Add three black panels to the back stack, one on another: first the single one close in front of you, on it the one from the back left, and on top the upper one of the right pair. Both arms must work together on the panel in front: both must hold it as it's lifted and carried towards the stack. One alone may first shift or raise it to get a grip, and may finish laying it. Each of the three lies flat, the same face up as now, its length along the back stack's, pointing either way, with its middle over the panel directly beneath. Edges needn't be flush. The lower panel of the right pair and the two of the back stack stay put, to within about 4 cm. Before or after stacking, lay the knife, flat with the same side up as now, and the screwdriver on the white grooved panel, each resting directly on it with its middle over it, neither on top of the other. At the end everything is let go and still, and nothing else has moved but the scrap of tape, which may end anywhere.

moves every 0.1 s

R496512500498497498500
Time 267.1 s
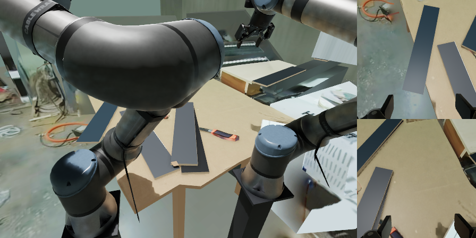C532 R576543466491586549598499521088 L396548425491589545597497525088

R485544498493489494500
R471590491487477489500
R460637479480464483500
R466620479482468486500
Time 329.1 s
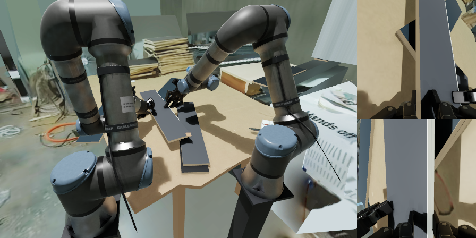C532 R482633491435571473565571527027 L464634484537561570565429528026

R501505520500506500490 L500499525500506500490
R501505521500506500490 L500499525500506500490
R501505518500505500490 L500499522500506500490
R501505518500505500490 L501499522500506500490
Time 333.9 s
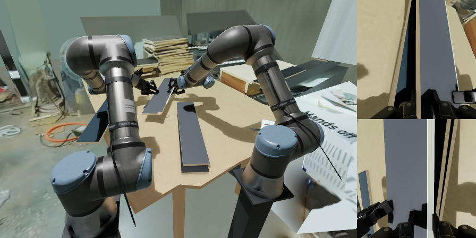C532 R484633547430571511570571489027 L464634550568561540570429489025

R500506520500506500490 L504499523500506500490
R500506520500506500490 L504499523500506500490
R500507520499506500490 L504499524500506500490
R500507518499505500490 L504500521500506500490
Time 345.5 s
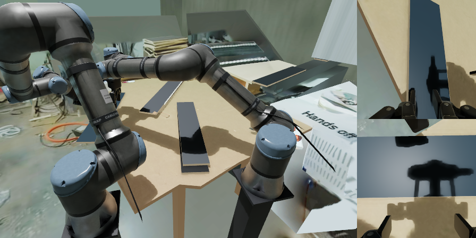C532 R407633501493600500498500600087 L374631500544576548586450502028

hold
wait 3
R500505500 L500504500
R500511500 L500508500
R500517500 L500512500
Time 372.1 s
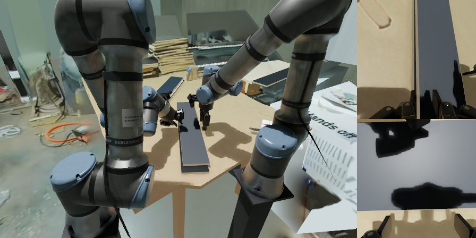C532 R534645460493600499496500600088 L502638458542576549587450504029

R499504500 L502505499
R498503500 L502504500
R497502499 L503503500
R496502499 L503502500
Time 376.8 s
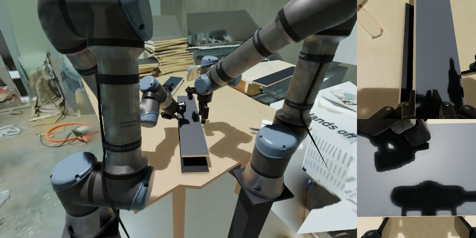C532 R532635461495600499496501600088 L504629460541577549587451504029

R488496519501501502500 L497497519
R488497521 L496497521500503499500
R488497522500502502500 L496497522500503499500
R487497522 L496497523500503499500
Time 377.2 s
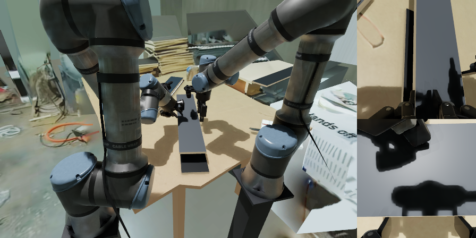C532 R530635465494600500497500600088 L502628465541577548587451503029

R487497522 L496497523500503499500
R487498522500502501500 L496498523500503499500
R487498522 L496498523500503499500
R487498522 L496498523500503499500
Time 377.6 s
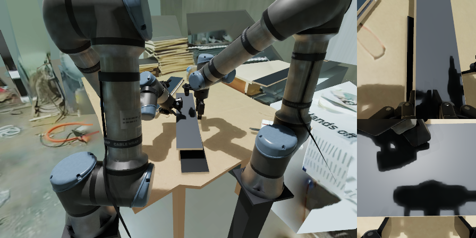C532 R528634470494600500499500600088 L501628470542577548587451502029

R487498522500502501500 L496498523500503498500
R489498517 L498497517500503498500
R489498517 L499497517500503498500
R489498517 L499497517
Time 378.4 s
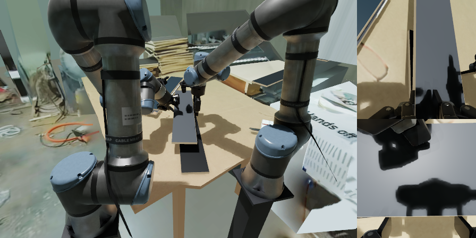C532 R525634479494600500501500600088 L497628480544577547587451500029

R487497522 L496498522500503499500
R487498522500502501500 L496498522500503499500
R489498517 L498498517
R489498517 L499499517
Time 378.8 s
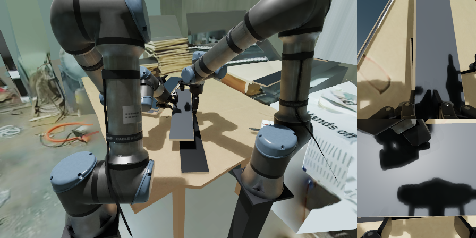C532 R523634485494600500503500600088 L495628486544577546587451498029

R489498517 L499499517
R488498519501501501500 L498498519500503499500
R487498520 L498498520500503499500
R487498521500502502500 L497498521500503499500
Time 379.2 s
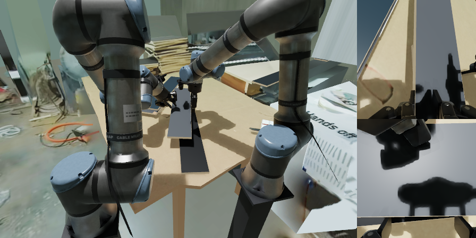C532 R522634489495600500504500600088 L494628491545577545587451497029

R487498521 L497498522500503499500
R487498522 L497498522500503499500
R487498522500502502500 L497498522500503499500
R488498517 L499498517500503498500
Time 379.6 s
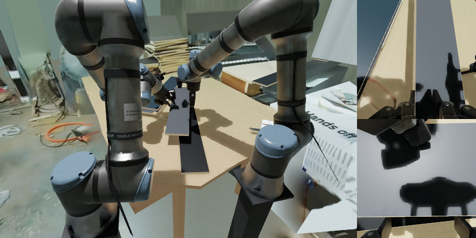C532 R520634494494600500506500600088 L492628496545577545587451496029

R488498517 L499499517500503498500
R488498517 L499499517500503498500
R488498518500501501500 L499499518500503499500
R487498520 L498499520500503499500
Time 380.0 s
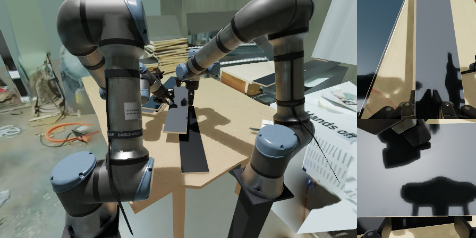C532 R518634498494600500507500600088 L490628501546577544587451495029

R487498521500502501500 L498498521500503499500
R487498521 L498498522500503499500
R487498522 L498498522500503499500
R487498522500502501500 L498498522500503499500
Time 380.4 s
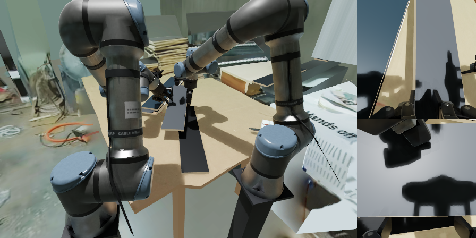C532 R516634504494600500509500600088 L488628506547577543587451493029

R488498517 L500498516
R488498517 L500498516
R488498517 L500498517500503498500
R488498519501501501500 L499498518500503498500
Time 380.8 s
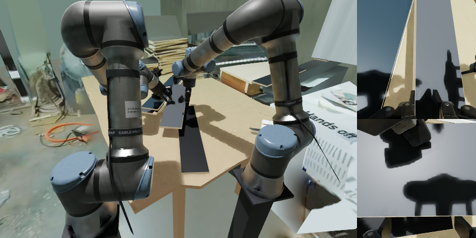C532 R515634508495600500510500599088 L487628511547577543587451492029

R487498520 L499498520500503498500
R487498521500502502500 L499499521500503498500
R486498521 L499499522500503499500
R486498521 L499499522500503499500
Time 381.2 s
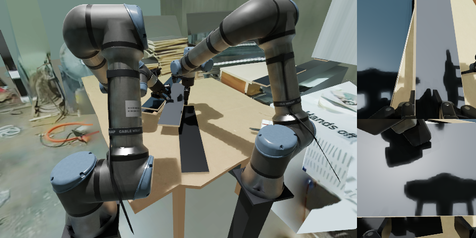C532 R513634512495600501511500599088 L485628516548577542587451491029

R486498521500502502500 L498499522500503499500
R487498516 L500499516
R487498516 L500499516500503499500
R487498517 L500498516500503499500
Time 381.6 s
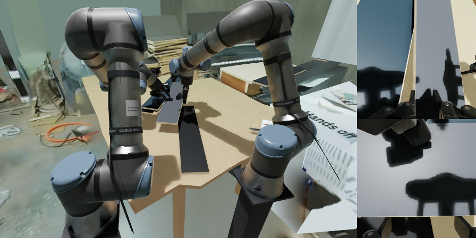C532 R511634517494600501513500599088 L484628521548577541587451490029

R487498519500501501500 L499498518500503499500
R486498520 L499498520500503498500
R486498521500502501500 L499499521500503498500
R486498521 L499499521500503498500
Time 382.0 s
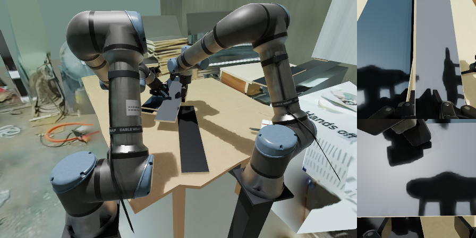C532 R509634522495600501515500599088 L482628526549577541586451488029

R486498521 L499499522500503498500
R486498522 L499498522500503499500
R488498517 L501498516
R488498516500501502500 L501498516
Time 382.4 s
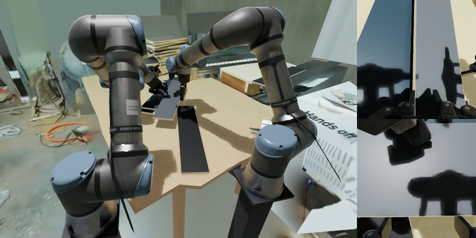C532 R508634527495600501516500599088 L480628532550577540586451487029

R488498517 L501499516500503499500
R487498518500502502500 L501499518500503498500
R486498520 L500499520500503498500
R485498520 L499499521500503498500
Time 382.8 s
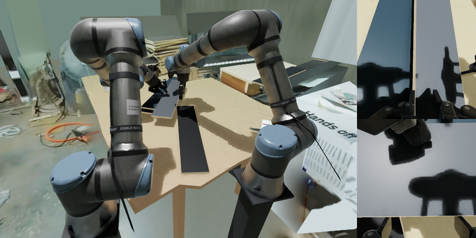C532 R506634531495600501517500598088 L479628536550577539586451486029

R485498521500502501500 L499499521500503499500
R485498521 L499499521500503499500
R485498521 L499499521500503499500
R487498516 L502499516500503499500
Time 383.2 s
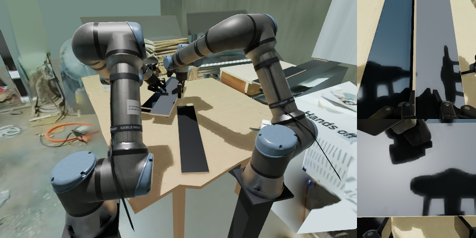C532 R504634536495600501519500598088 L477628542551577539586451485029

R488498517501501501500 L502499516500503498500
R487498517 L502499517499503498500
R487498518 L501499518499503498500
R486498520501501502500 L501498520499503498500
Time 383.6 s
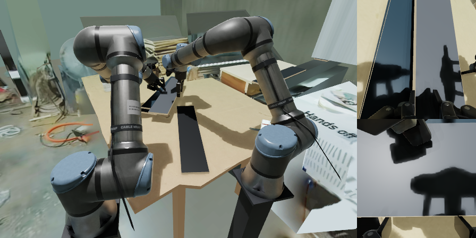C532 R503634541495600501520500598088 L475628546551577538586451484029

R485498520500501502500 L500498521500503499500
R485498521500502502500 L500498521500503499500
R485498521 L500499521500503499500
R485498521 L500499521500503499500
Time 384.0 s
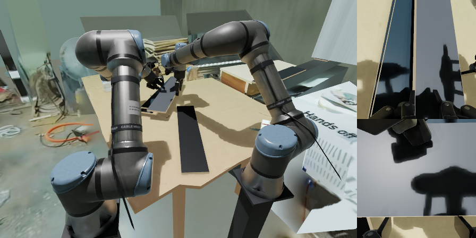C532 R501634546495600501522500598088 L473628552552577537585451482029

R487498516 L502499516500503498500
R487498516500501501500 L502499516500503498500
R487498516 L502499516500503498500
R486498518500502501500 L501499518500503499500
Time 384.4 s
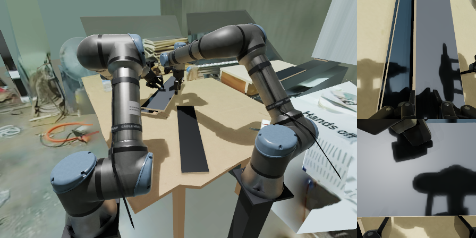C532 R499634550495600501523500597088 L472628557552577536585451481029

R485498519 L501499520500503499500
R485498520 L501499521500503499500
R485498521 L501499521500503499500
R485498521501501502500 L501499521500503498500
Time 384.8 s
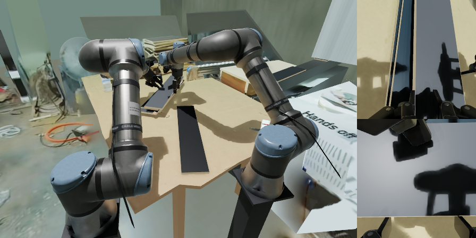C532 R497634555495600501524500597088 L470628562553577536585451480029

R485498521 L501499521500503498500
R487498516 L503499516500503498500
R487498516500501501500 L503499516499503498500
R486498516 L503499516499503499500
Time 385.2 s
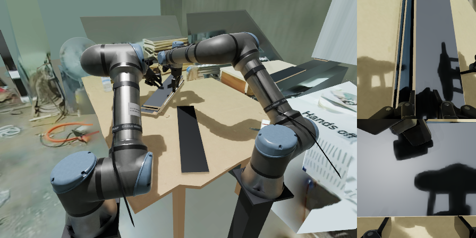C532 R496634559495600502525500597088 L469628566553577535585451479029

R486498518500502501500 L502499518499503499500
R485498519 L502499520500503499500
R485499519 L502499520500503499500
R487504514 L504504514
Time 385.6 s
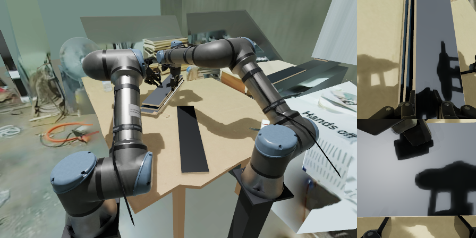C532 R494634564495600501527500596088 L467628572554577534584451477029

R489508509 L505509509
R491509505 L507511504
R492509502 L508510501
R492507501 L508508500
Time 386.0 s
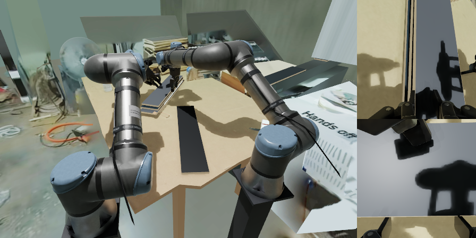C532 R493636566495600501528500596088 L466630574554577533584451477029

R492505500 L508506499
R497503499 L503503500
R503501499 L497501501
R505500499 L495499501
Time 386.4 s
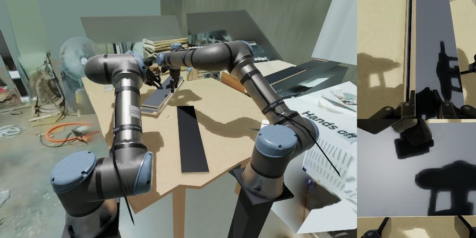C532 R493638566495600501527500596088 L466632574554577533584451476029

R510476497 L489476503
R514454497 L484455504
R519434496 L479436505500500499540
R521421495 L478420505500500500540
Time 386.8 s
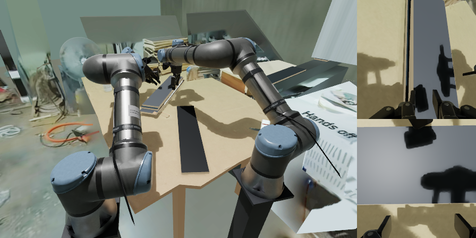C532 R495632565494600501527500596088 L464626575555577532583450476029

R516435496 L483433504500500500540
R511453497 L488452502500500500540
R507472498 L492471501500500500540
R504485499 L495483500501500500534
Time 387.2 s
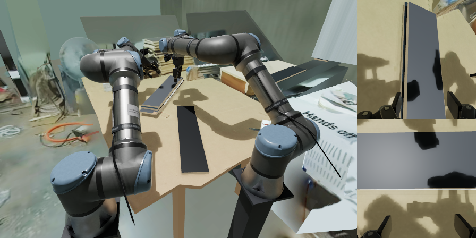C532 R499618564494600501527500596088 L461612576555577532583450476069

R502491500 L497490500501500500519
R502494500 L498493500501500500519
R501496501 L498495500500500500515
R501498501 L499498500500500500505
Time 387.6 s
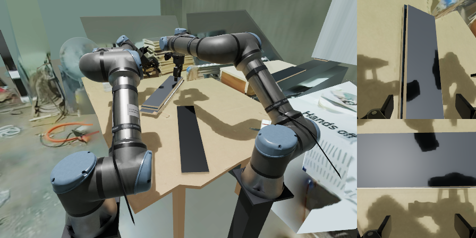C532 R499616564494600502527500596088 L460610576555577533583450476088

hold
hold
hold
hold
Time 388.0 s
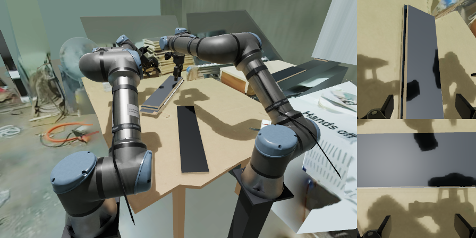C532 R499616564494600502527500596088 L460609576555577533583450476088

hold
hold
hold
hold
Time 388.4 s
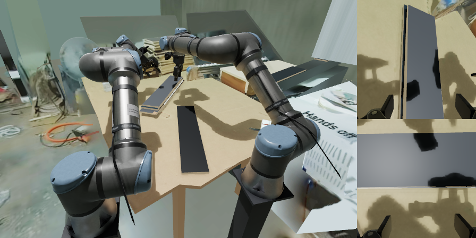C532 R499616564494600502527500596088 L460609576555577533583450476088

hold
hold
hold
hold
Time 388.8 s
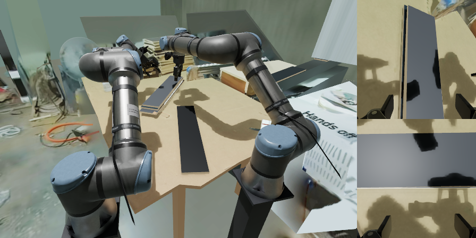C532 R499616564494600502527500596088 L460609576555577533583450476088

done
